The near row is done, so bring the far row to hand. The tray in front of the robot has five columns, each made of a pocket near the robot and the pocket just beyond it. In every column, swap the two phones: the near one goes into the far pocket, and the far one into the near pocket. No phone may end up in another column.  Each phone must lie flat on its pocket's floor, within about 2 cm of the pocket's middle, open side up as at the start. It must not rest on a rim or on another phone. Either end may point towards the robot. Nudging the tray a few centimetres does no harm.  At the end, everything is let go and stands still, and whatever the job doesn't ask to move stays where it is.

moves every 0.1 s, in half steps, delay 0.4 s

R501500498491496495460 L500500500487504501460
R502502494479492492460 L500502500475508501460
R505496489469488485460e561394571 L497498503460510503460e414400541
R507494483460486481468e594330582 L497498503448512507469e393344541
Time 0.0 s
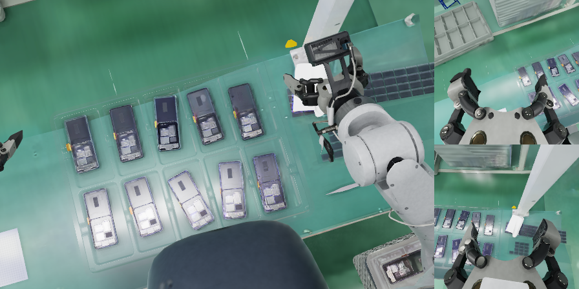C579 R543737337471557577594500535121e610746250 L397732302500559581600504497121e401741191

R530492488464492471480 L489496501452512510481
R532490490468494474491 L487496501461508508492
R521498485469494477500 L491496504469506506500
R519504484471496477500 L491496504473504507500
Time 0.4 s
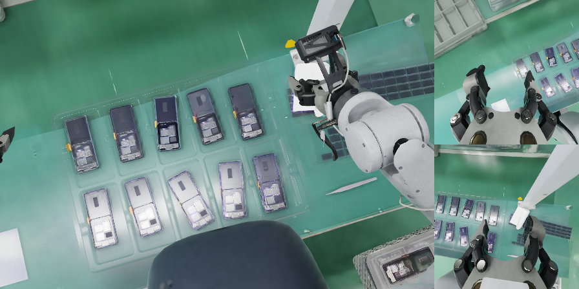C579 R541739331468576557589504545066e615733259 L399733302506579561599502488066e391727197

R511518474467498476500 L495496503476502506500
R505530466465500476500 L497496503476502506500
R490554454465502476500 L505496505473502507500
R478578438463504475500 L514498508473502507500
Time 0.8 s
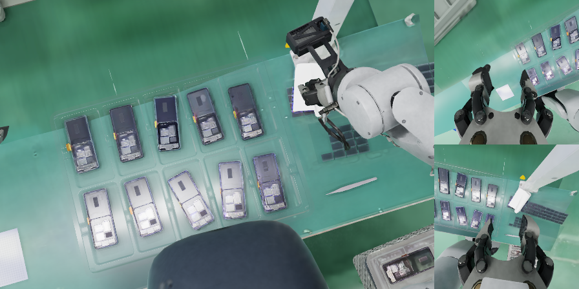C579 R544741326479592533587502550058e621705269 L398734302506592540598502482059e381703205

R469592431474506482500 L537514516469500508500
R464596434486510490500 L556530522465498507500
R461602431493510496500e474522520 L577550528471496507500
R461604429496510499500e474528518 L587564530480492505500
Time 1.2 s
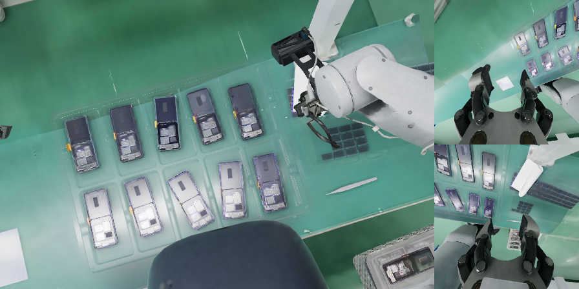C579 R543753315495600506588501547058e616693276 L401735303504598521598501479059e382686215

R471586440499508498500 L596578527489490501500e548496573
R473574447496508499500 L596582527496490501500e547498563
R476566460499508498500 L587580524497490503500
R480566467504510495500e426442534 L593580525499490502500
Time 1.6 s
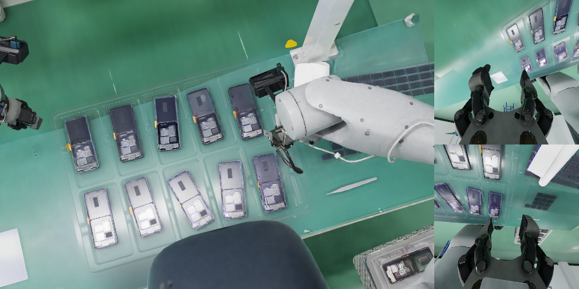C579 R535772303499600502592500539058e608693282 L415743308500600502599500484059e390677232

R485554471504506495500e441474525 L594586522498488499500
R489538478503504497500 L596586522498488499500
R493520488 L595584524498488499500
R498508491e480484505 L599582525498488499500
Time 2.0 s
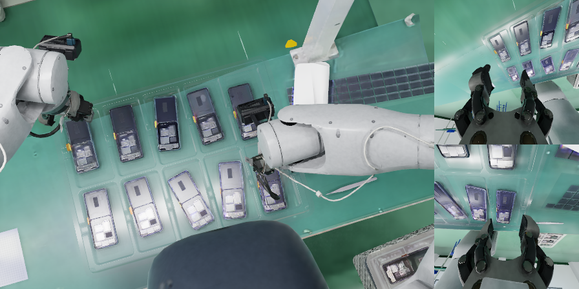C579 R528787293498600499595502531058e601689286 L434759314499600501600501493059e400680245

Re478470504 L597584525500488500500
R502498507 L597584523501488498500
L581570516499488498500
L565558514498490499500
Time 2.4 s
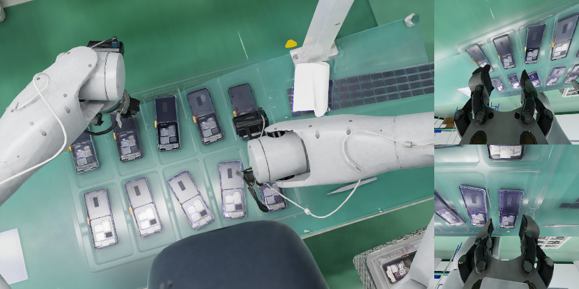C579 R526792290499600499596501529058e594687289 L453776320499600500600501503059e413690255

Re481474503 L535530510
Re481474503 L514510502
R503498505
hold
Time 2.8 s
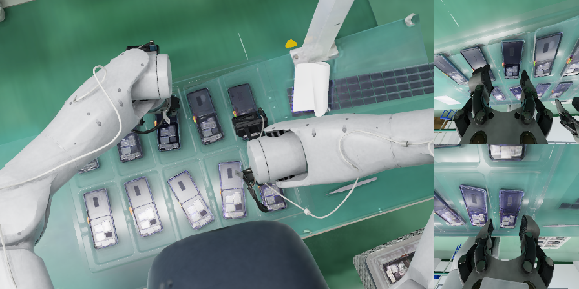C579 R527791291499600501595500530058e592683289 L469791324499600500599501511059e425699262

hold
hold
hold
hold
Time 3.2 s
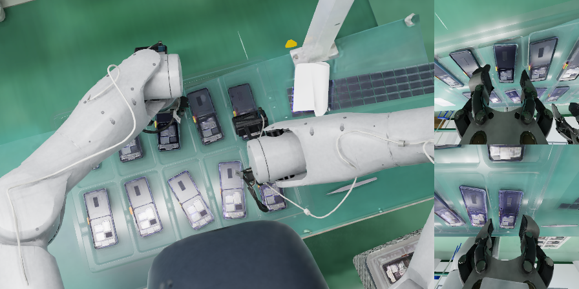C579 R527791291500600501595500530058e590681289 L471792324499600500599501512059e429701263

hold
hold
hold
L498522499
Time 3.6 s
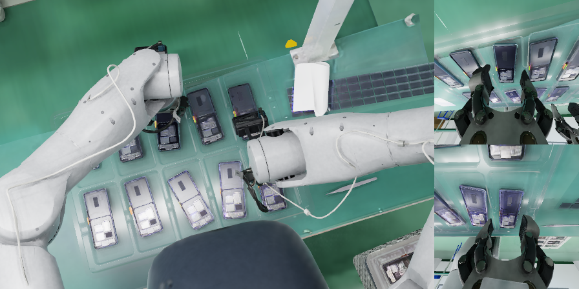C579 R527791290500600501595500530058e590681289 L471792324499600500599501512059e429701263

L498542499
L499542496
L499530496
L498520499
L498518499
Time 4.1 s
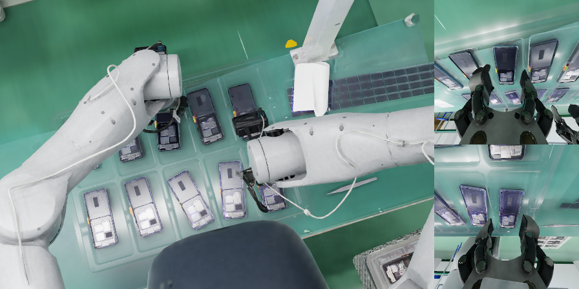C579 R527791290499600501595500530058e590681289 L471795324500600500599500512059e430703262

L498512499500500500477
L499506498500500500477
L498502499500502500486
L498502499500502500487
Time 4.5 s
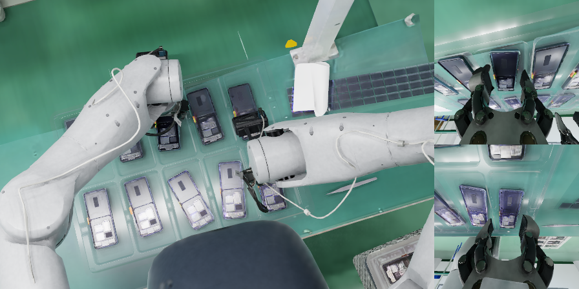C579 R527791290499600501595500530058e590681289 L471800324500600500599500512059e431706262

L498502499500500500487
hold
hold
L499462498
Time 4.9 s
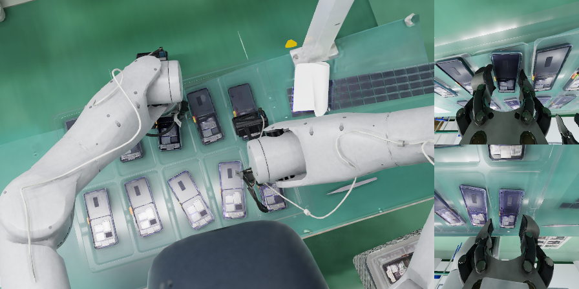C579 R527791290499600501595500530058e590681289 L471801324500600500599500512050e431706262

L501420496
R477486494500496500500e464470504 L489426489
R454472487500492500500e443458505 L475458477502498501490
R406472480502480499500 L444476439500490500490
R366480465502476499500 L427472411501488498490
R347498454500472500500 L416478400501488498490
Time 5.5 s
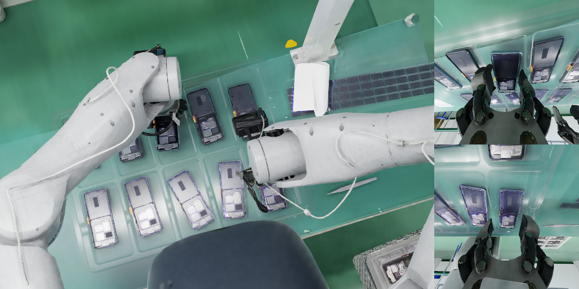C579 R525791289499600499595501530058e586680290 L470791323500600500599500512050e424702260

R346514449498472501500 L422484400501488498490
R384530462500480500500 L422496400500488500490
R419538471500486500500e402514479 L420508397500488500490
R463524484498494499500e439492481 L441520421499490498490
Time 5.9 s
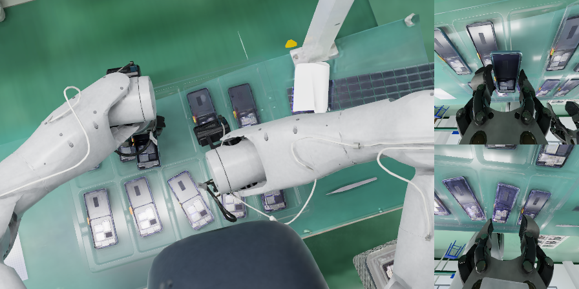C579 R503787284500600500590500543058e567677291 L455787307499600500598501521050e407698250

R492508500 L459528445498492499490
R500500506 L484516475
Re495492496 L497506489
Re495492496
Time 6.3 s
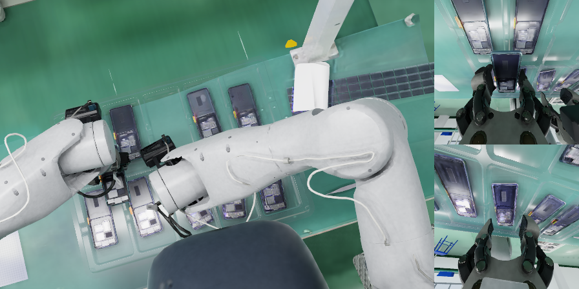C579 R485792277500600499585501552058e548680289 L440788288500600500596500529050e391697235

hold
hold
hold
hold
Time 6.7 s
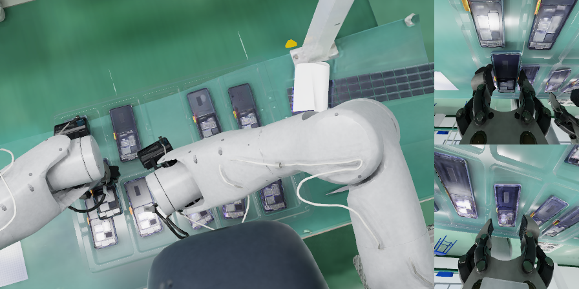C579 R485792278500600499585500552058e545679288 L438791285499600500595501531050e389698230

R496520505
R493542509502504501500
R497542503
R501530496e475504491
R501520498e476492489
R501514504
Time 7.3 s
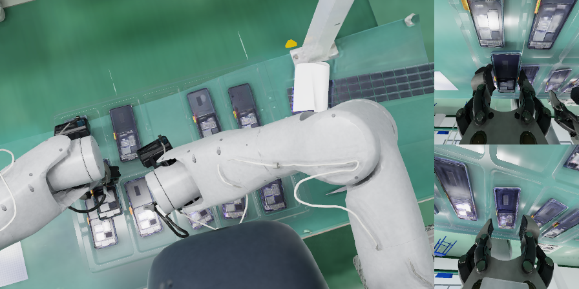C579 R484796280499600501586500551058e543680288 L438791285500600500595500531050e389698230

R499508502500500500478
R501506498500500500478
R501504498500500500486
R501502498500500500486e493494496
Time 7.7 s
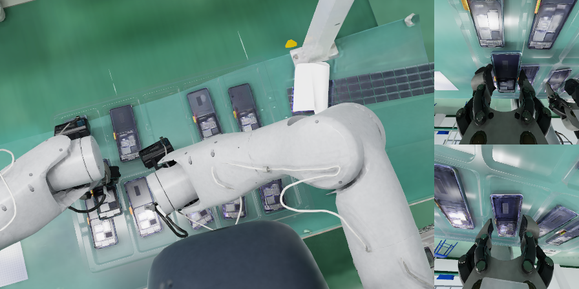C579 R484800279500600501586500551058e541682287 L438791285500600500595500531050e389698230

R501502498500498500486e493494496
hold
hold
hold
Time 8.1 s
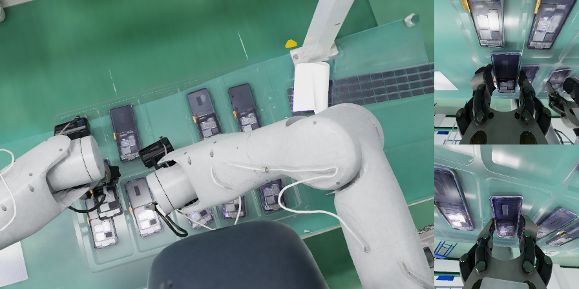C579 R484801279499600500586500550050e540682287 L438791285500600500595500531050e389698230

hold
hold
hold
hold
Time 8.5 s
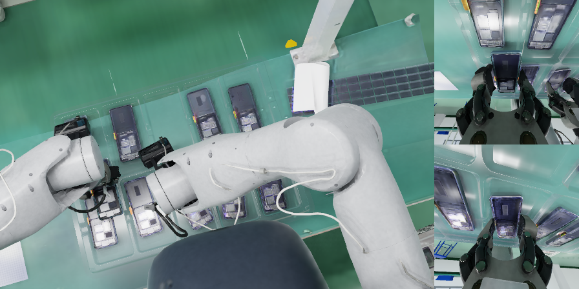C579 R484801279499600500586500551050e540680286 L438791285500600500595501531050e389698230

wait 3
R502462501
R502420501
R489428526500504500490
R480458549499508502490
R469476597502516501490
R459480634502522501490
R451494655504524501490
R452510651502524501490
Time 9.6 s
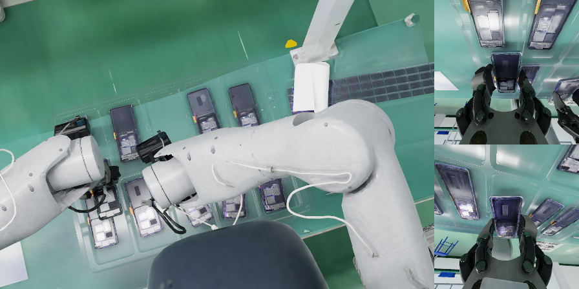C579 R483790283500600499587500549050e540675285 L438791285500600500595501531050e389698230

R463526612502518501490e460594493
R474536574502512501490e469594492
R483548522497506503490
R489552503
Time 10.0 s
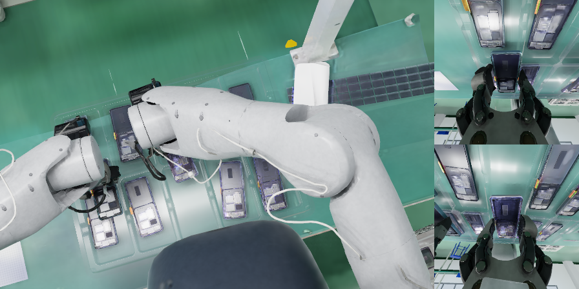C579 R475788311500600499594500535050e535682284 L438791285500600500595501531050e389698230

R497544495
R499532498
R498516499500500500514
R499506498498500499508
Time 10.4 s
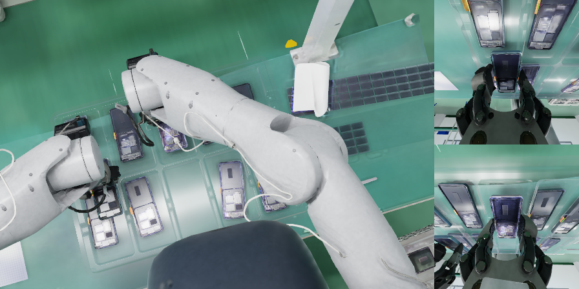C579 R472797321500600501595500530050e530696282 L438791285500600500595501531050e389698230

R499502498498500499505e506512502
Re507510504
R495500495
hold
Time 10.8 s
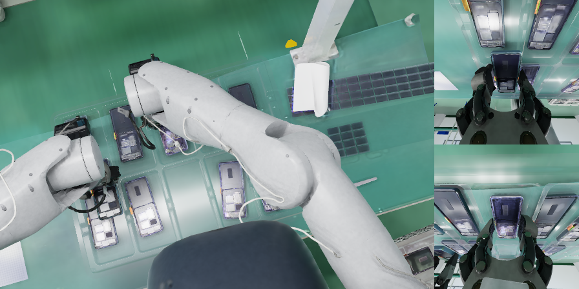C579 R472801321500600500595500530059e529701282 L438791285500600500595501531050e389698230

hold
hold
hold
hold
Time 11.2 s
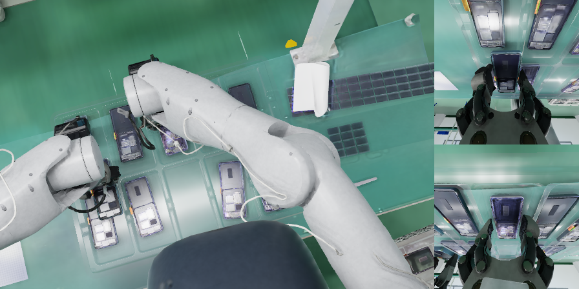C579 R472801321500600500595500530058e529702282 L438791285500600500595501531050e389698230

hold
hold
R500460500 L519486499
R500422500 L538474498
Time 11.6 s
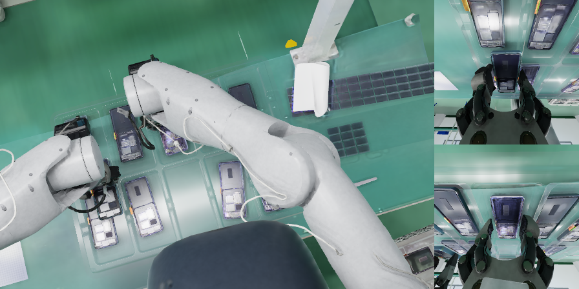C579 R472801321500600500595500530058e530701282 L438791285500600500595501531050e389697231

R518434503 L580476497
R539466500 L601482495
R585490494500496500500 L615492490499506504490
R616494493500494500500e623458544 L614502492
R604508493e603480533 L615514490
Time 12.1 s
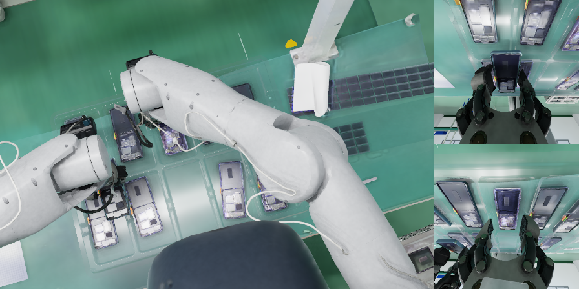C579 R472791321500600500595500530058e535694285 L447787285501600500594499533050e394691237

R567522491498498501500 L614522492
R531516494 L587532493
R513508497 L562536494
L528544497e546504521
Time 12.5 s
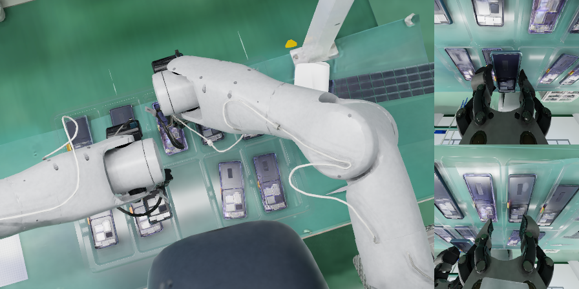C579 R491791320500600501594499533058e549686291 L471787283500600500595500531050e409682253

L511548497e541496517
L491542502
L496534501
L498522499500500500514e527486507
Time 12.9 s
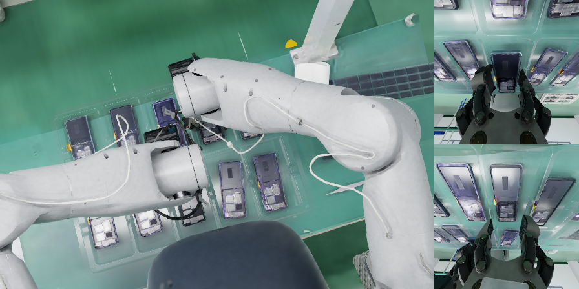C579 R495792319500600500594500534058e554686292 L485794282501600499595499530050e421685260

Re490488497 L499512498500500500509e531472508
Re490488497 L493502502501500502506
L496502501
hold
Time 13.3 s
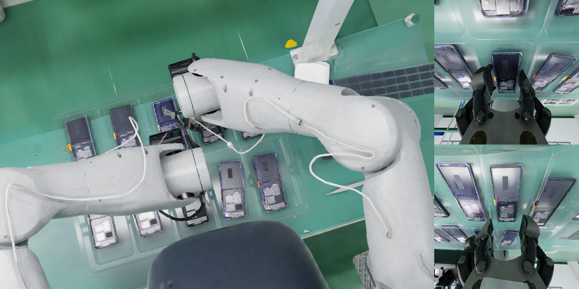C579 R495793319500600500594500534058e554686292 L485800282501600499595499530052e426685262

hold
hold
hold
hold
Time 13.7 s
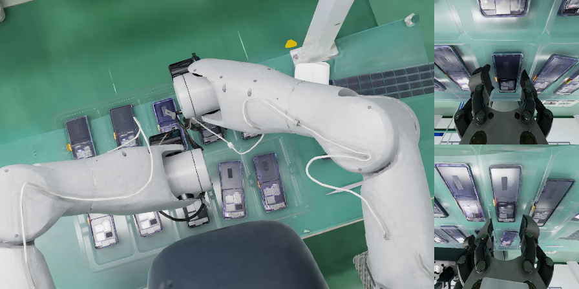C579 R495793319500600501594500534058e553685292 L484800282500600500595500530059e429682263

hold
hold
L500460500
L500422500
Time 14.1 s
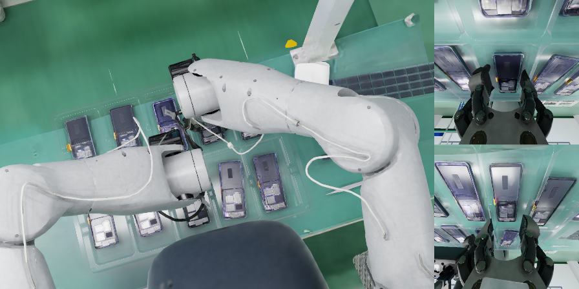C579 R495793319500600500594500534058e553685292 L484801282500600500595500530059e429681263

L485432494
L467464476502496499500e487442480
L427488441500492500500e461446469
L391494422501492504500
L409512429498492501500
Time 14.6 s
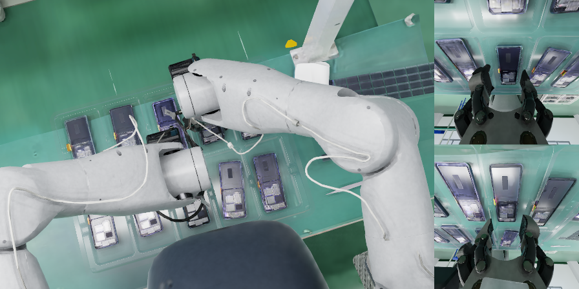C579 R495793319500600500594500534058e553685292 L483791281500600500595500530059e425675260

L440524452
L471518477e489500493
L491508489e504496501
hold
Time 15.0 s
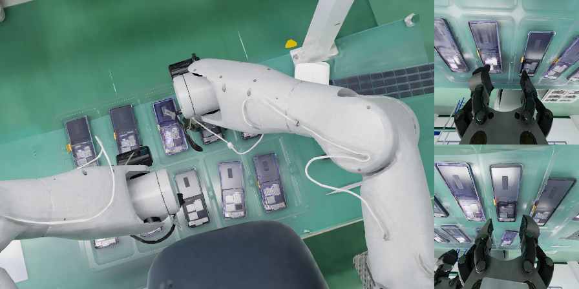C579 R495793319500600500594500534058e553685292 L467790268500600500594500535059e418667255

hold
hold
hold
R504516501 L499516502
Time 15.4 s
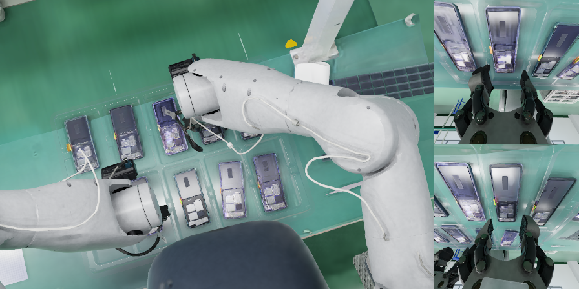C579 R495793319500600500594500534058e553685292 L463793265500600499593500536059e415668253

R508534500 L499532502502502501500
R507536498 L496534499
R503530497 L497528497
R500522500 L498520499
R501518498 L501516498
R501510498500500500477 L500510500500502500477
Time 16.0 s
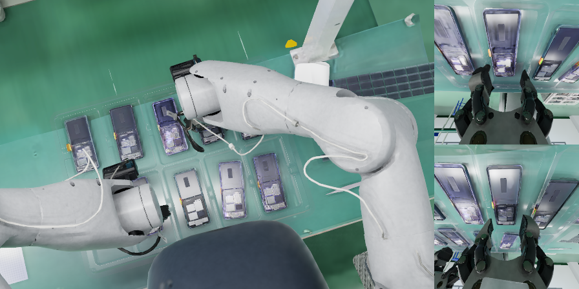C579 R496797319500600500594500534058e553687292 L463797265500600500594500535059e415670254

R501506498500500500477 L500506500500502500477
R502504499500500500486 L500504500498500499486
R502504499500500500487 L500502500498500499488e509498505
R501504498500500500487 L500502500500500500488e509496505
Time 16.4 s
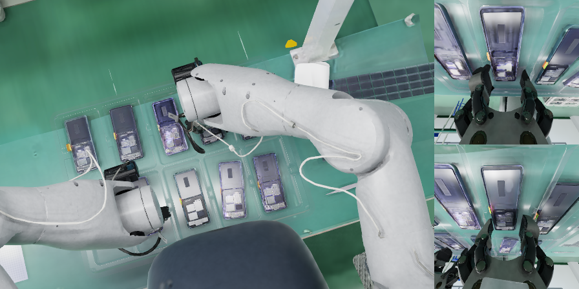C579 R496800319500600501594500534050e552690292 L463800265500600501594500534051e416672256

L500502500500500500488
hold
hold
hold
